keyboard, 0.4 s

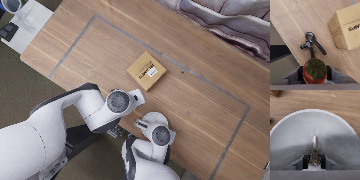R 102 917 -82, 1 100 0, 92 -1 -40, 23. L -40 810 32, 3 100 -1, 90 -3 43, 39. Camera 961, 1 99 13, 100 -1 0

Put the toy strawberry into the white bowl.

R> w1 z11 L> x4
